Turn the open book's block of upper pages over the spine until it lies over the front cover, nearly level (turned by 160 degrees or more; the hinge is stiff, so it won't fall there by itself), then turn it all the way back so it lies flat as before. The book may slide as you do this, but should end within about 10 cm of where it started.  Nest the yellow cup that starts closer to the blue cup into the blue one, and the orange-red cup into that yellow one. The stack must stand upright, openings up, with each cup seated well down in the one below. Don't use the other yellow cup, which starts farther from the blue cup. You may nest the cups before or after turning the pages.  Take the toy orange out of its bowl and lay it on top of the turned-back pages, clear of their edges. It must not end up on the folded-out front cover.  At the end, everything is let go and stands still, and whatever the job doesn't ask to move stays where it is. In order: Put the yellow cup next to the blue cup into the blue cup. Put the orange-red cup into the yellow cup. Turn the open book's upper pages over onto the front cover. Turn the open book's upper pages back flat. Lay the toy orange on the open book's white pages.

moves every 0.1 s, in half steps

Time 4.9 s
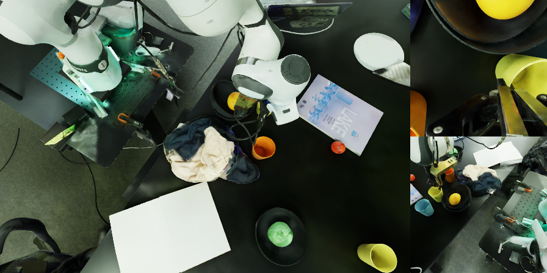C572 R555692339507599515544484588004e466550347

R494496495
R494496495
R494498495
R494498497
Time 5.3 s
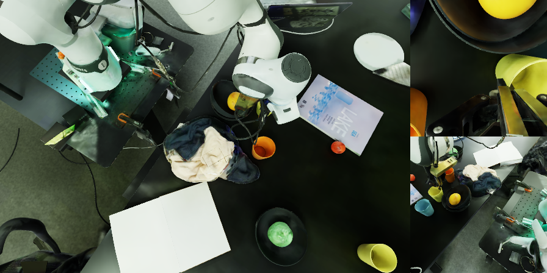C572 R555691338506599513543485589004e466550347

R494498497
R494498499
R496498502
R496498504
R496498504
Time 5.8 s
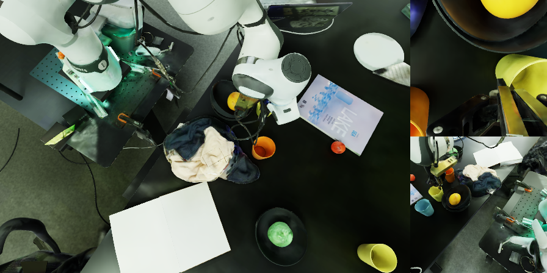C572 R555691338506599513543486589004e466550347

R496498504
R498498504
hold
hold
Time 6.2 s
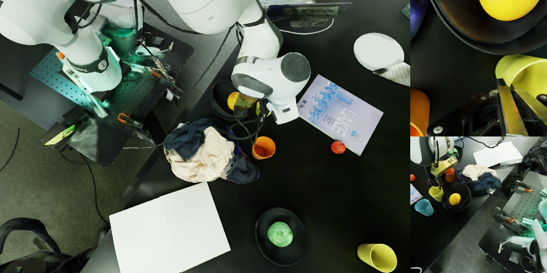C572 R554691338506599513544486589004e466549348

hold
R500476500
R500454500
R500420500
R500394502
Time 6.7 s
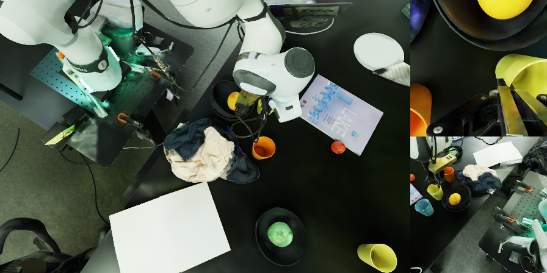C572 R555685338506599512544486589004e464546349

R499378508
R499374514
R507398553502504500496
R516424588502506500496
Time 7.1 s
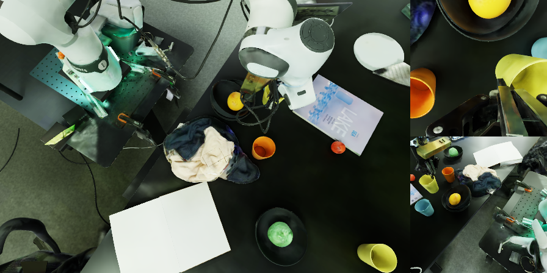C572 R556668340506599511545487589004e457538353

R525462615502508498496
R530490625504508498496
R528508607504508500496
R526514585502508498496
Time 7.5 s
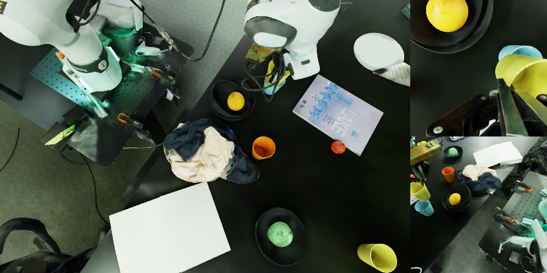C572 R559664358506599512548487587004e456536359

R524520548502506498496
R522526524
R522526506
R522524498
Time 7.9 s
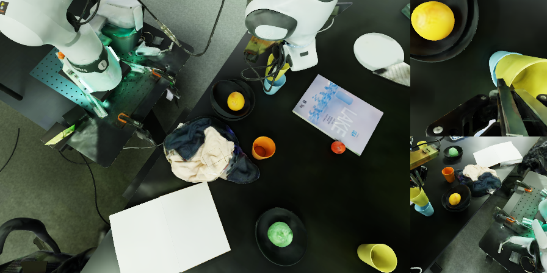C572 R559665363505599512550487586004e457536361

R522520498
R522516498
R522514498
R520514498
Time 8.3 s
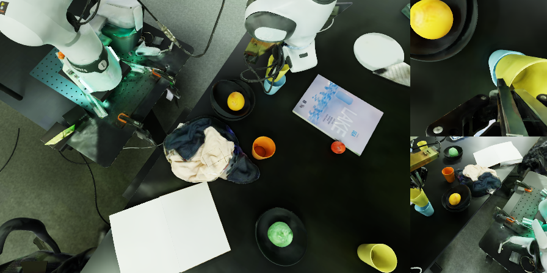C572 R560666363506599512550487586004e458537360

R516510498
R512506499
R508500499
R504498498
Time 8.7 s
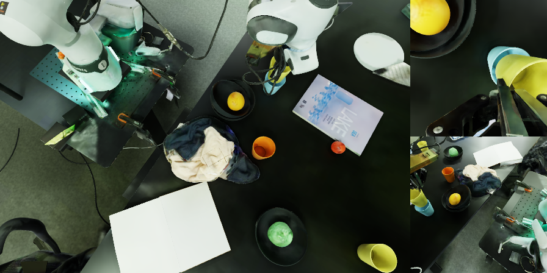C572 R562667363507599512550486586004e460538360

hold
R498496502
R496498504
R496498504
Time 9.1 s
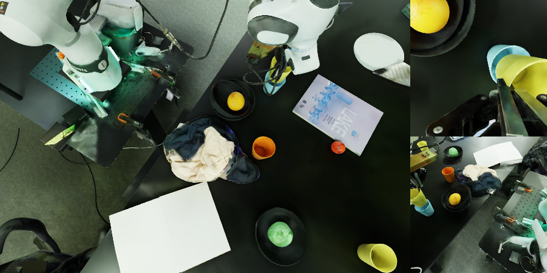C572 R563667363507599512550486586004e460538360

R494498501
R494498499
R494500499
R494500499
R494500501
R494500501
R506516505
R516532505
R518556506
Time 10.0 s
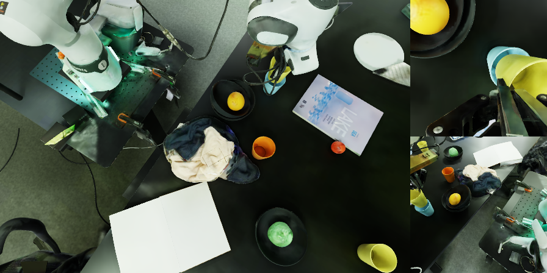C572 R562669363506599513549486586004e461539359

R520572504
R522578502
R522576502
R520564500
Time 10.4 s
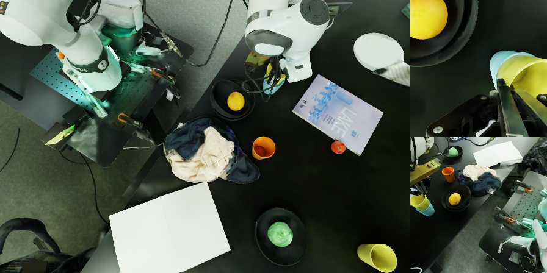C572 R562679364505599513549486586004e465544358

R520552500
R518532498
R516518498
R515508495
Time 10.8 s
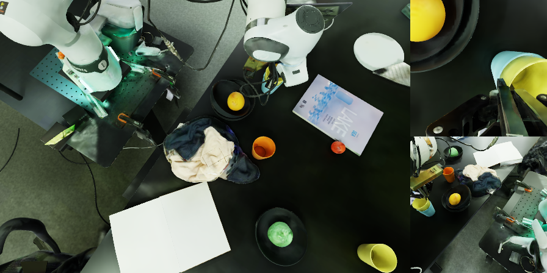C572 R562683364505599514549486586004e467547357

R512504497
R512506497496502496531
R512506497496502496531
R510506497496502496529
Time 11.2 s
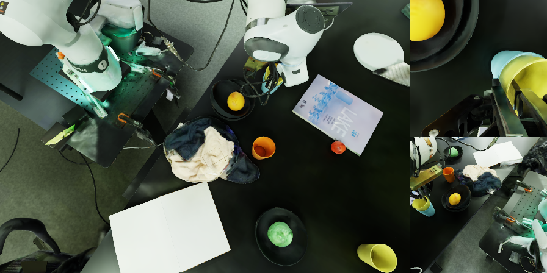C572 R562683364505599514549485586020e467547358

R510506497496502496518
R508506497498502498509
R504506498
R502504498
